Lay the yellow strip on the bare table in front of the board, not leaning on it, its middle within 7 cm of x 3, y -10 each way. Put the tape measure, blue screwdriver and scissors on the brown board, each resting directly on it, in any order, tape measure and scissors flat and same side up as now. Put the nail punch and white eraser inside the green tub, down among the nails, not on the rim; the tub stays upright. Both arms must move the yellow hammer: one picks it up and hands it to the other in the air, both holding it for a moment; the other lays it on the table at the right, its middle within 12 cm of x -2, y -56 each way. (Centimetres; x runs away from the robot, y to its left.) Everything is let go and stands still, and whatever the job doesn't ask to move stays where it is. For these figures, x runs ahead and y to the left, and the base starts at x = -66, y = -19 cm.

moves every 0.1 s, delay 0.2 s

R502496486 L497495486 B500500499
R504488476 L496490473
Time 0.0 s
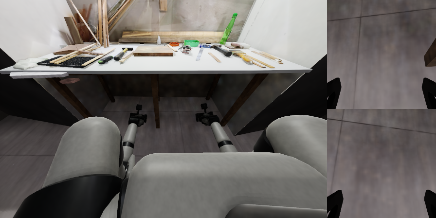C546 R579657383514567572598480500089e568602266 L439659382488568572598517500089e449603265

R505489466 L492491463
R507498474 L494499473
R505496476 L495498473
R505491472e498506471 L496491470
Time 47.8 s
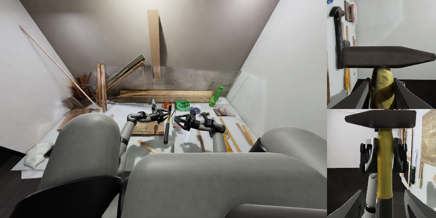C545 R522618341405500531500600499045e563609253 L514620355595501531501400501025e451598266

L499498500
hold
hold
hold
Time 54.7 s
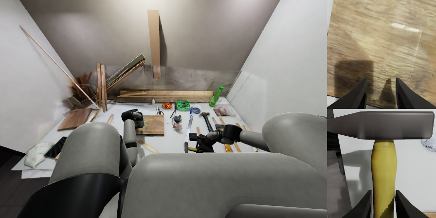C545 R555649301466593486512519597025e623556256 L452655350491594533596500527030e471606260

R507521496507495496490 L499499498
R504521496505497497490e496504502 L499499498e509500501
R504516500505498497490e496502505 L499499498e511500502
R503509505505498498490 L504499501
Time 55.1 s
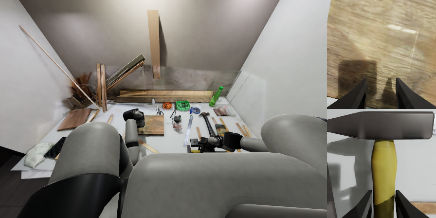C545 R560657300476597494504507600025e623556255 L452655350489594532596502527030e472606261

R504504517508498498490 L503500499
R503506509505498498490
R503506504504498498490
R502507503503499499490 L502501499
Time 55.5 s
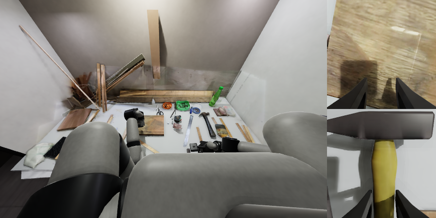C545 R561661299478597496502504600025e622558255 L452654350489594532596502528030e474606262

R501507502 Le509499501
R501506503e497500506 Le509499501
R501504503502500499518e498498506 L502498500
R501500505501500499518
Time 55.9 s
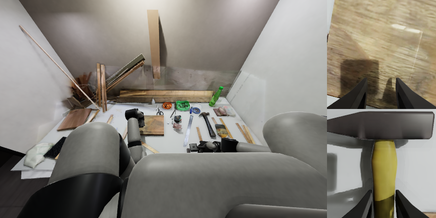C545 R561664299479598498501502600025e622559256 L452655350489594531596502527030e476606262

R502496513503500499516 L498499499
R503498507 L498499499
R504499504
R504499504
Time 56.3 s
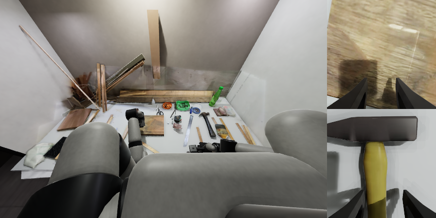C545 R561665298479598497500503600041e621560257 L452654350490594532596502527030e477606262

R503499504
R502499504
R501498503
R501498503
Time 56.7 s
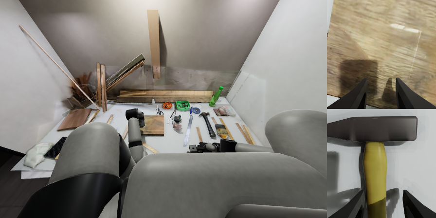C545 R561665298479598497500503600042e621559257 L452655350489594531596502527030e477607262

R501499503
R502499502
R501499502
R501499502
R501499502
R501483501
R501467501
R502463507501507501500
R506472508499514501500
